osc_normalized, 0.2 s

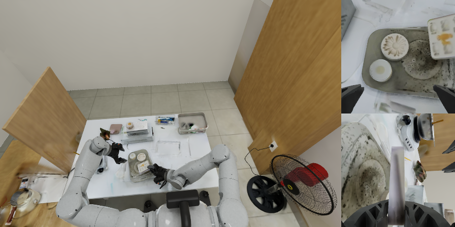R 364 178 104, 48 81 -35, 32 21 92, 15. L 442 345 162, 14 -45 -88, -95 -30 0, 77. Camera -76 45 1201, 64 -4 -76, -8 -100 -1

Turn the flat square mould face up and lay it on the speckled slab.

[0.048, 0.085, -0.125, -0.135, -0.157, 0.086, 1.00, 0.000, 0.000, 0.000, 0.000, 0.000, 0.000, -0.99]
